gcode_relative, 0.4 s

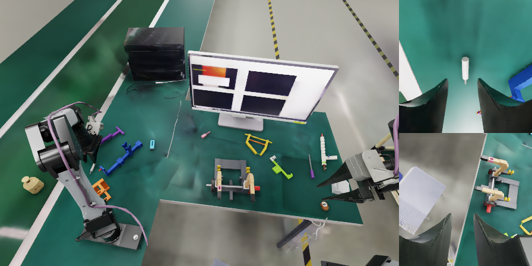R 109 -167 382, -16 83 -53, 94 30 17, 27. L 258 625 43, 3 1 -100, 7 -100 -1, 37. Camera -141 80 869, 60 11 -79, 18 -98 0

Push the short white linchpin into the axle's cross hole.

T1 G91 G1 X0.0 Y0.0 Z0.0 A0.0 B0.0 C0.0 S26.0
T2 G91 G1 X-4.5 Y0.6 Z-9.2 A-0.1 B0.3 C-0.2 S35.5
